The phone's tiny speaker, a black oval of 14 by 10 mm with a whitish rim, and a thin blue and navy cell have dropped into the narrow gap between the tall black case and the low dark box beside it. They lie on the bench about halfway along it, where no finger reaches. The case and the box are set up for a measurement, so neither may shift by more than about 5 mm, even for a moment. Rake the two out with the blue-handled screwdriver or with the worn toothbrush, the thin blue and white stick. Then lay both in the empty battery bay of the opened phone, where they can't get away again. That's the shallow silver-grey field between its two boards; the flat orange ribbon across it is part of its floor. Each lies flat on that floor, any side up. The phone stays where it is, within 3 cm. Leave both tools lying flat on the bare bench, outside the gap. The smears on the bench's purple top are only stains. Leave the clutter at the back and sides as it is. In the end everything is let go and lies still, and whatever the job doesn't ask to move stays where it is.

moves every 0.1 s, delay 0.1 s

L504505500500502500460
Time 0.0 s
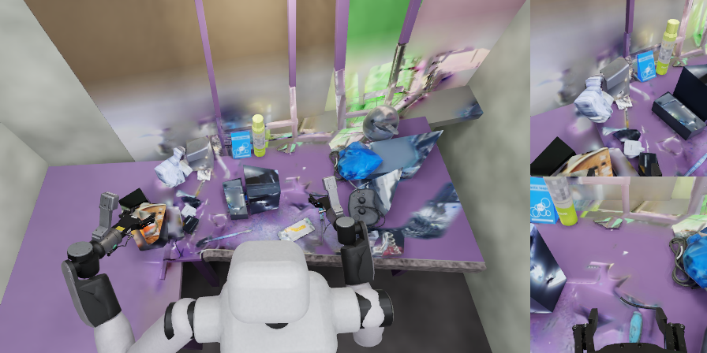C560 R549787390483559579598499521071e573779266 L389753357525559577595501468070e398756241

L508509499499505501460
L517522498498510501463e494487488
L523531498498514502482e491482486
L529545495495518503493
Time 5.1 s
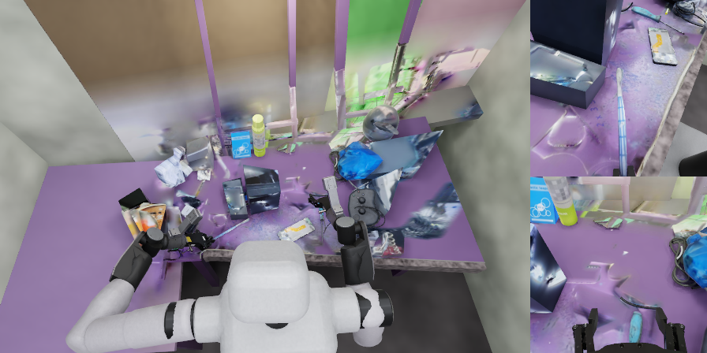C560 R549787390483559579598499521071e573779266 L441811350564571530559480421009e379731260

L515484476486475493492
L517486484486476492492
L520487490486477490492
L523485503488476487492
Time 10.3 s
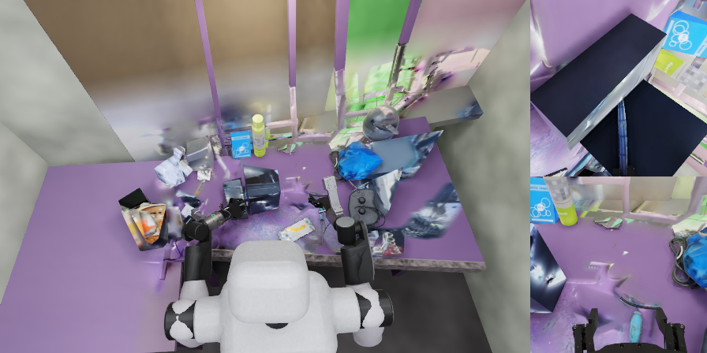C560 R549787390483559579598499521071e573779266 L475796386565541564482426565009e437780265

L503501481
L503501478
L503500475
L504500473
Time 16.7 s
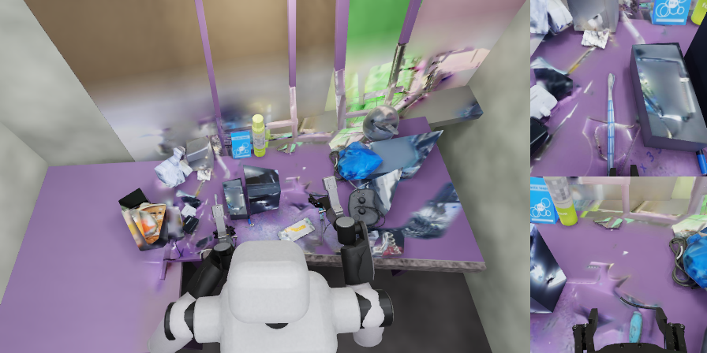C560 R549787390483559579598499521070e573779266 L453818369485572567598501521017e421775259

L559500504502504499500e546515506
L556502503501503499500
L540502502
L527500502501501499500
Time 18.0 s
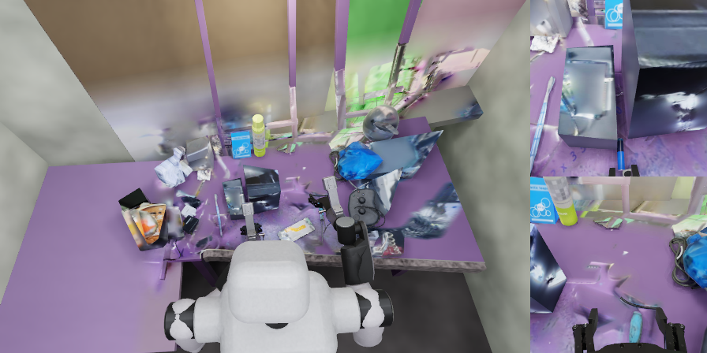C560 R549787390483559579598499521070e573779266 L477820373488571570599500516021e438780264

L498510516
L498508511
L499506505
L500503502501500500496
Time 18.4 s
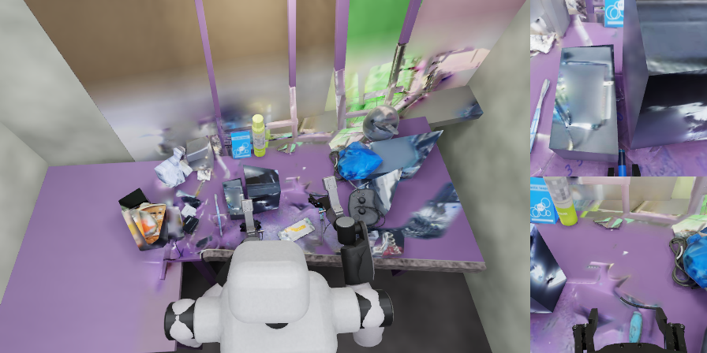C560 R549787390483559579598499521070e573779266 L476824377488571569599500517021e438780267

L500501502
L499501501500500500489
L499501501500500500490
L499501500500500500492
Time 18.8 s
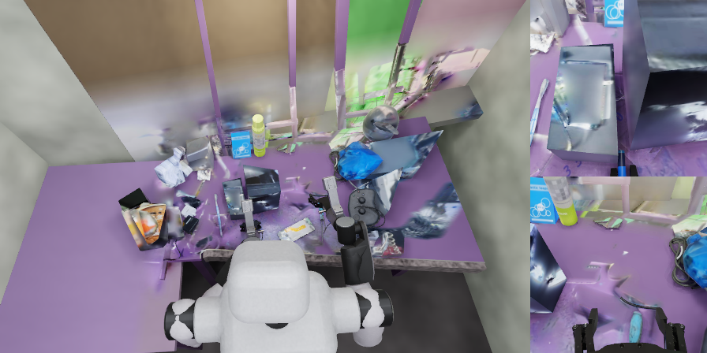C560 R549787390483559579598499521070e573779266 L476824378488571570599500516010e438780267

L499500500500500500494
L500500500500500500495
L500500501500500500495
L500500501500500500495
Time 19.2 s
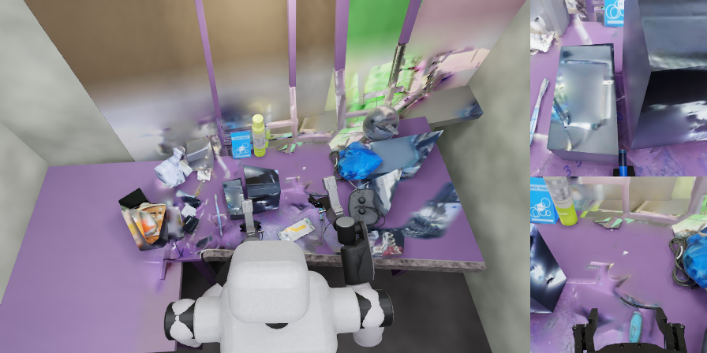C560 R549787390483559579598499521070e573779266 L476824378488571570599500516009e438780267

L501497500500500500504
L501495499
L508489496500502500500
L515484492500503499500
L529485488500510499500
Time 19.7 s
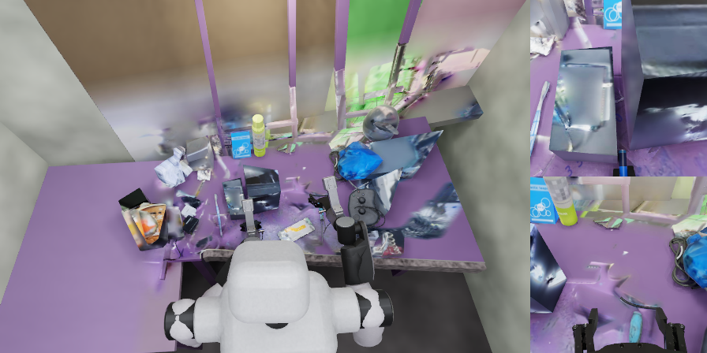C560 R549787390483559579598499521070e573779266 L478820376489571570599500515009e437780267

L539488486500516499500
L550493487500524500500
L558496489501530500500
L560497489501533500500
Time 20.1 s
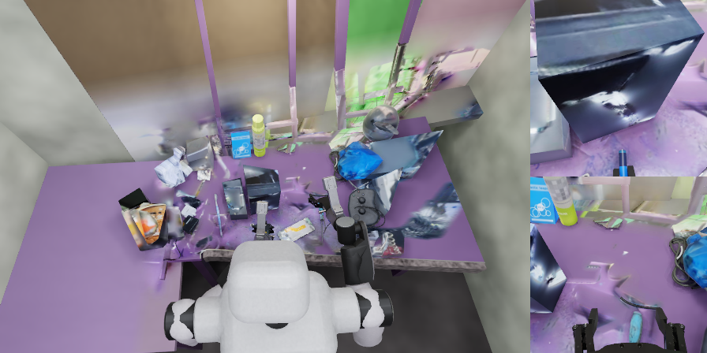C560 R549787390483559579598499521070e573779266 L499818372514571569598499482009e434779271

L559498490501533501500e489494531
L556499491501531501500e495493536
L555501491501530501500
L540504495501521501500
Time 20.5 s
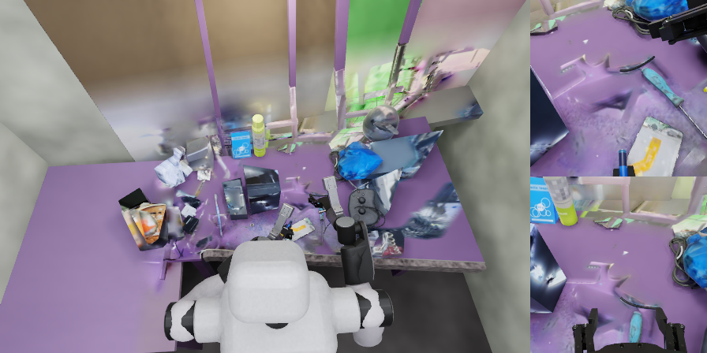C560 R549787390483559579598499521070e573779266 L524818367545570555579498439009e431777282

L527508498501511502500
L517509498501504501500
L510508499
L503507500
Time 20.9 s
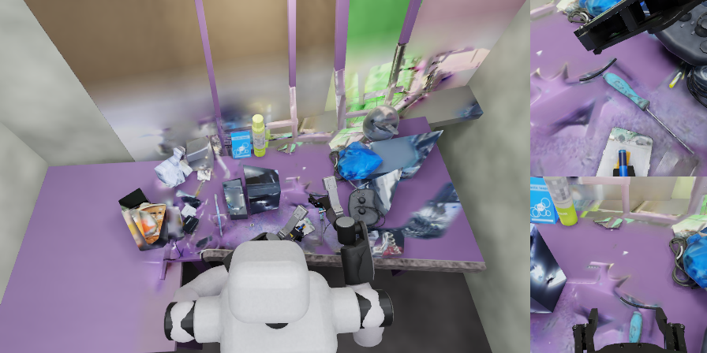C560 R549787390483559579598499521070e573779266 L531821367548571552573500432009e432775289

L502505500
L501501500
hold
hold
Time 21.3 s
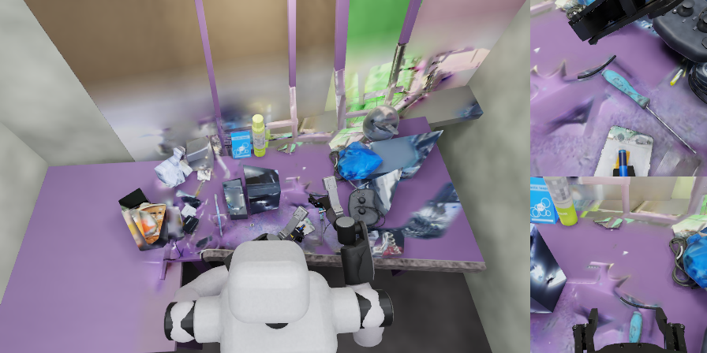C560 R549787390483559579598499521070e573779266 L532823367548571552573500432009e432775289

hold
L501499500500501500514
L501499500500501500505
L500498500500500500505
L500498500
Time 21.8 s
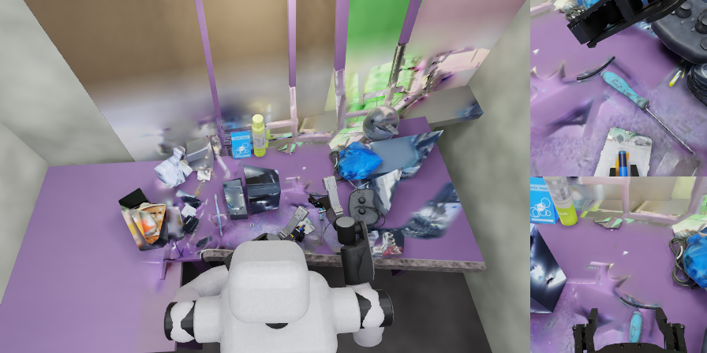C560 R549787390483559579598499521070e573779266 L532822367548571552573500432016e432775290

L499495499500500500510
L498492498500500500509
L489489497500496500506
L480488498499491500500
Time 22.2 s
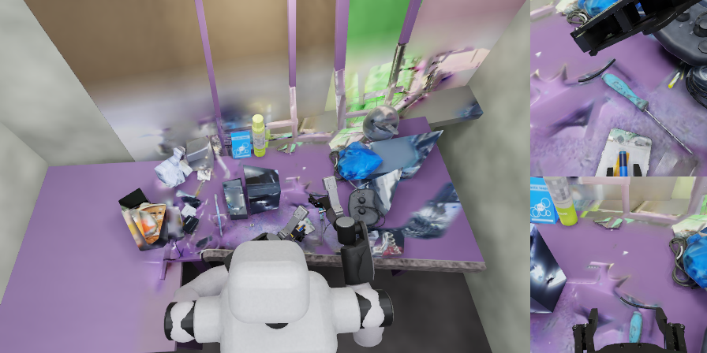C560 R549787390483559579598499521070e573779266 L530819367547570553575501433025e432776287

L466493499499483499500
L456498502500477499500
L448503501499474499500
L445504503498472499500
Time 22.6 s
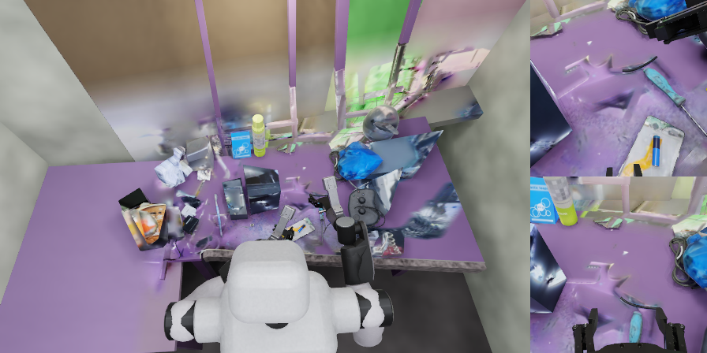C560 R549787390483559579598499521070e573779266 L512817368528570566591502459025e433778275

L446504503498471498500e517505458
L448504503499471498500e521504463
L450504502499473499500
L453503502499475499500
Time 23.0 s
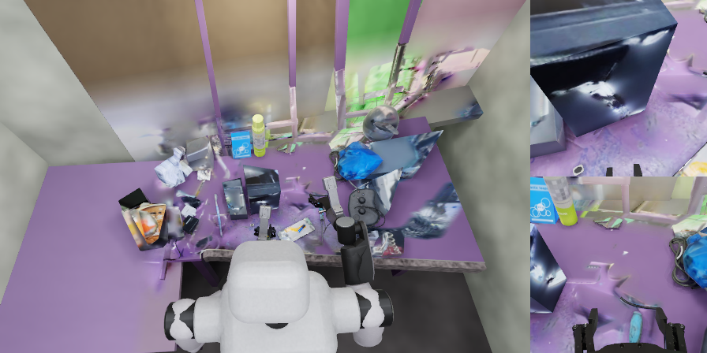C560 R549787390483559579598499521070e573779266 L489818369500570571600501499025e438780262

L468502502500482499500
L481502501500490499500
L492503500499496500500
L497502500
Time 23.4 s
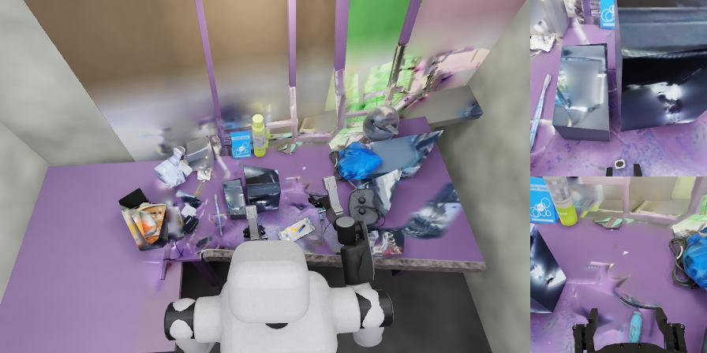C560 R549787390483559579598499521070e573779266 L479818369488570570599500517025e442780258

hold
hold
hold
L500503503
L499506507
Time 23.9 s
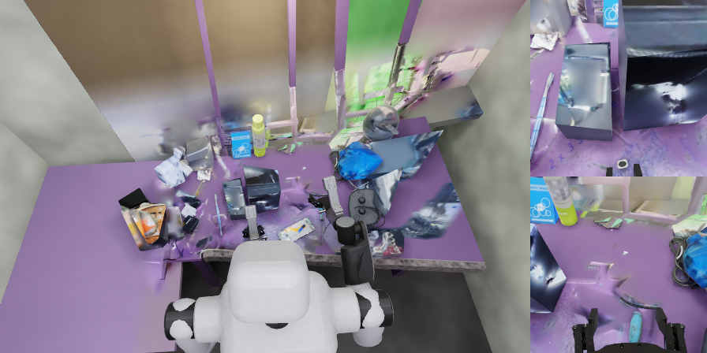C560 R549787390483559579598499521070e573779266 L479819369488571570599500517025e443780259

L498508511
L498509514
L499508510
L499507506
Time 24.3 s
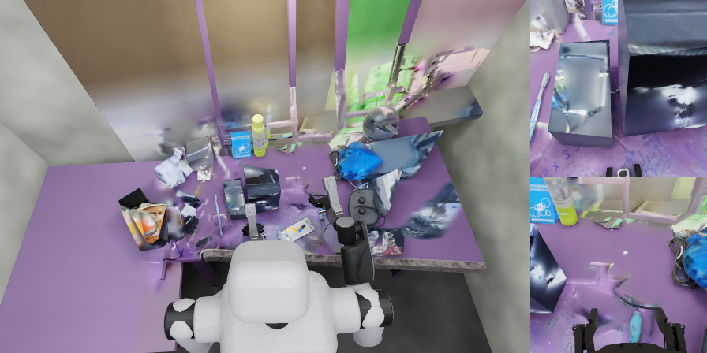C560 R549787390483559579598499521070e573779266 L479823373488571570599500517025e442780262

L500506503e493500507
L500505502e492500507
L499504501500500500492
L499503499500500500492
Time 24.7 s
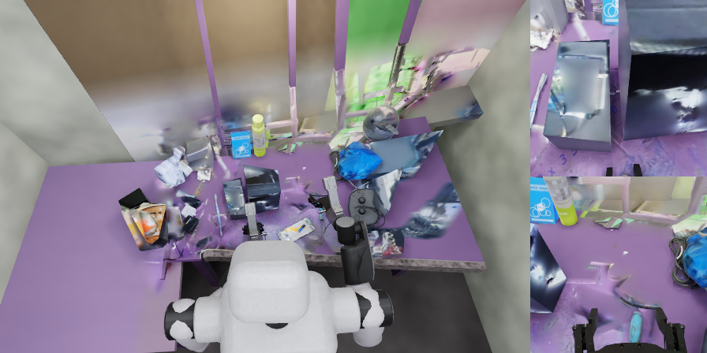C560 R549787390483559579598499521070e573779266 L479824375488570570598500517023e441780264

L500504499499500500477
L501504499499501500481
L501503499500501500488
L500503498500500500488
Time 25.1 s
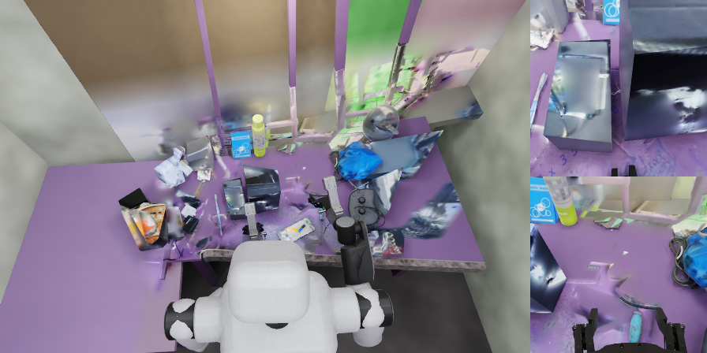C560 R549787390483559579598499521070e573779266 L479824375488570570599499517013e441780264

L500503498499500500488
L500503498
L500503498
L500503498
L500503498
L500503498
L501499498
L501495498
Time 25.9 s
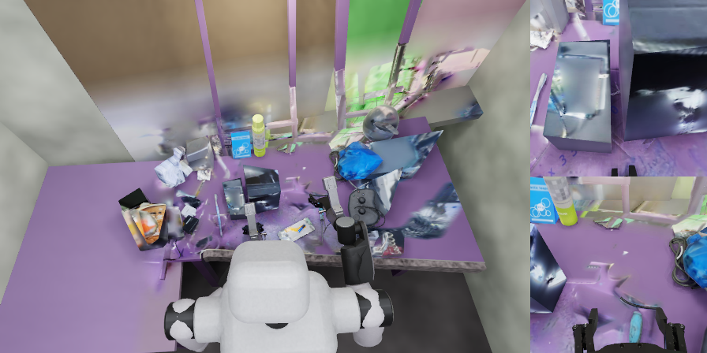C560 R549787390483559579598499521070e573779266 L478824375488570570598500517013e441780264

L510487498500503500490
L519480498501506500490
L534482495501514499490
L542485493501520499490
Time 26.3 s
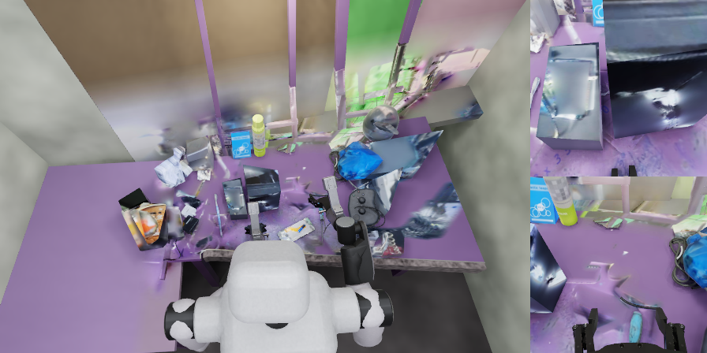C560 R549787390483559579598499521070e573779266 L486819373495571570600500507013e440780265

L544491490501525500490
L546495489501528500490
L546497489501530500490
L547496489501531500490
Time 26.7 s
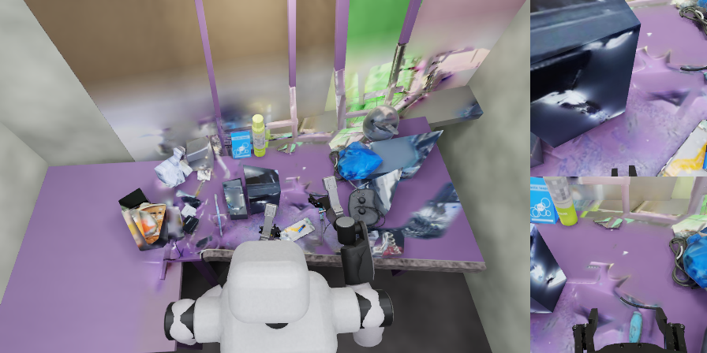C560 R549787390483559579598499521070e573779266 L506818368524571566595498467013e433779272

L542497490502527501490
L538500492502524501490
L527505494501515501490
L516508499502506501490
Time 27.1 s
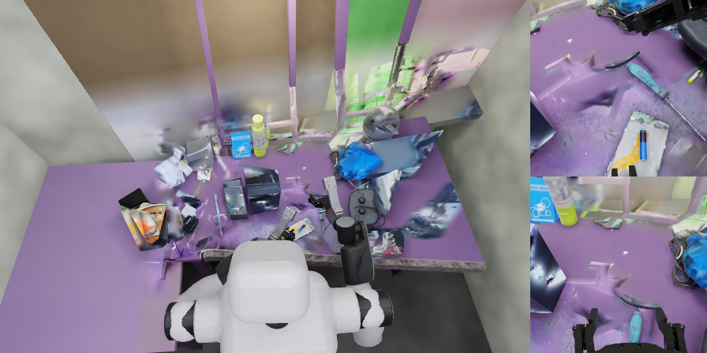C560 R549787390483559579598499521070e573779266 L522819365544571555579499439013e428776282

L511508498
L506507499
L503504501
L502502501
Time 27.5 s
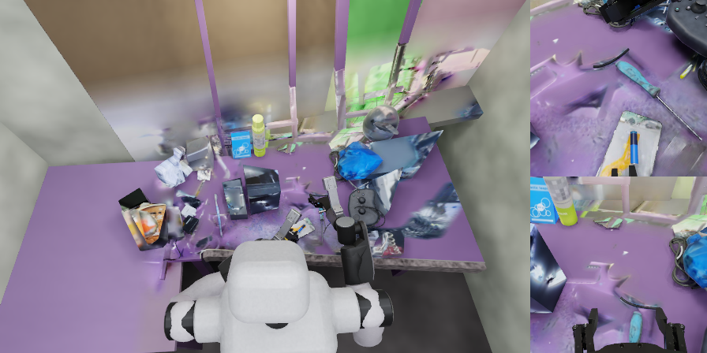C560 R549787390483559579598499521070e573779266 L525822364544571555578500437013e428776284

L502499501
hold
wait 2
L501499500500501500514
L500499501500500500505
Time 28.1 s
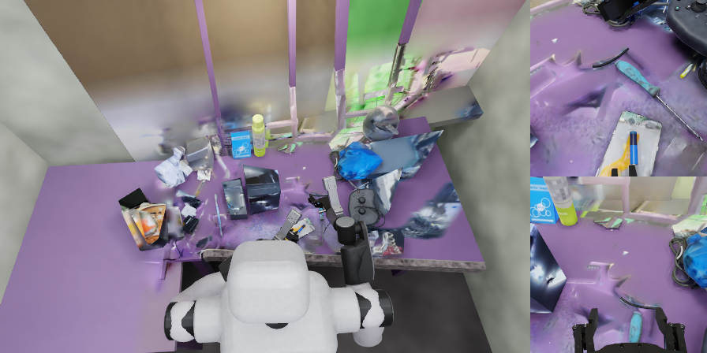C560 R549787390483559579598499521070e573779266 L525822364545571555578500437014e429776284

L499498501500500500507
L500497500
L499494499
L498492499
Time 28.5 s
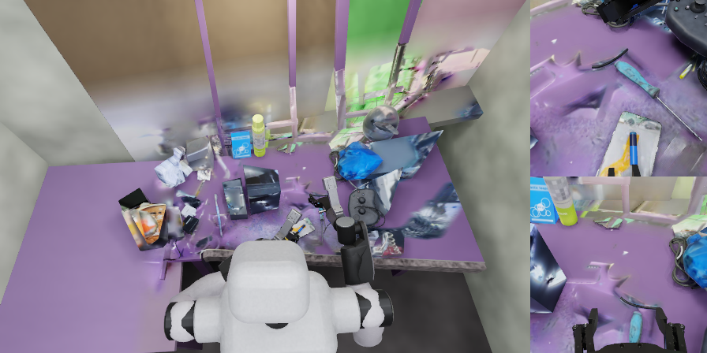C560 R549787390483559579598499521070e573779266 L525821364545571555577500437021e428776284

L494486494
L491481490
L489477486
L487477485
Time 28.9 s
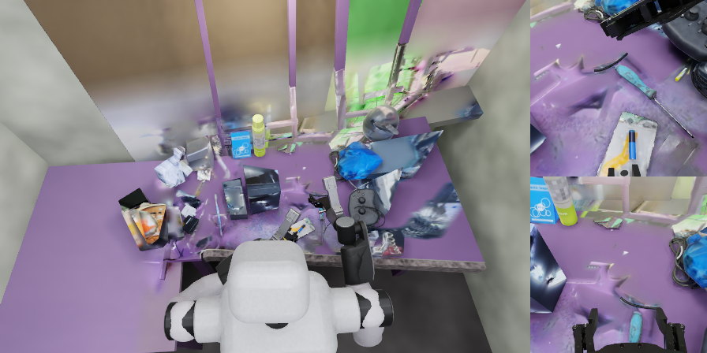C560 R549787390483559579598499521070e573779266 L522814361545571555578500437021e426776281

L490483487
L493489491
L496495495
L498499498
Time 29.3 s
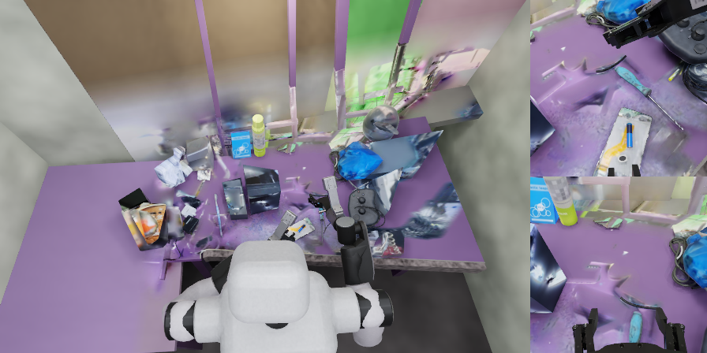C560 R549787390483559579598499521070e573779266 L519809357545570555578500437021e423776278

hold
hold
hold
hold
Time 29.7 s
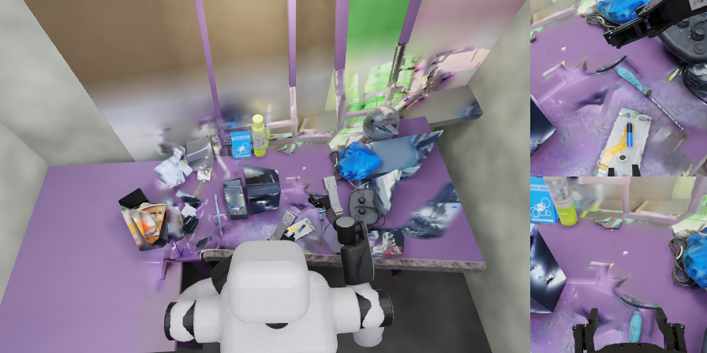C560 R549787390483559579598499521070e573779266 L519810357545570555578500437021e423776278

hold
hold
hold
hold
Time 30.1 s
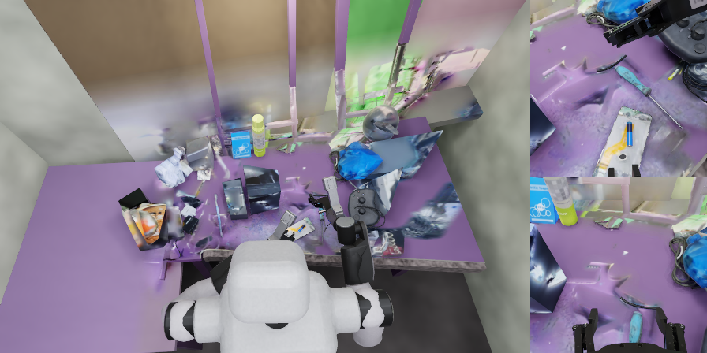C560 R549787390483559579598499521070e573779266 L519810357545571555578500437021e423776278

hold
hold
hold
hold
